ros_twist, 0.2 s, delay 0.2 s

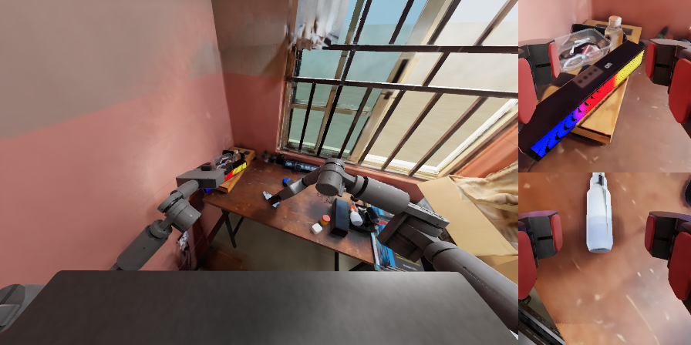R 674 -115 97, 40 29 -87, 58 -81 0, 106. L 795 238 235, 90 -9 -43, -10 -100 1, 106. Base. Head 0 43. Camera 134 -1 795, 73 0 -68, 0 -100 0

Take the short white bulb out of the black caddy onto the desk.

right_twist: {linear: {x: 0.003, y: -0.012, z: 0.003}, angular: {x: 0.00, y: 0.01, z: -0.01}}
right_gripper: {position: 0.106}
left_twist: {linear: {x: 0.000, y: 0.000, z: 0.000}, angular: {x: 0.00, y: 0.00, z: 0.00}}
left_gripper: {position: 0.106}
cmd_vel: {linear: {x: 0.000, y: 0.000}, angular: {z: 0.00}}
head: {pan: 0.00, tilt: 0.00}
